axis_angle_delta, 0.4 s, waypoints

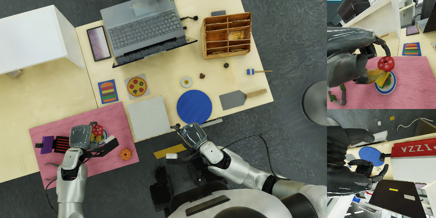R 279 -5 97, 18 30 -94, 94 22 25, 71, tips 23 94 133, 19 171 137, 2 107 74, -20 110 78, -39 109 74. L 420 321 96, 0 -19 -98, -100 5 -1, 46, tips 55 -106 118, 62 -159 129, 28 -105 68, 7 -114 72, -12 -119 68. Camera 348 44 1263, 6 -2 -100, -34 -94 0

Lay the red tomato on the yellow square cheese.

right position: 0.0 0.0 0.0; gripper: 7.3; thumb: 0.0 0.0 0.0; index: 0.0 0.0 0.0
left position: -2.0 2.6 -0.9; rotation: 0.74 0.62 0.24 1.1; gripper: 3.2; thumb: 0.0 0.0 0.0
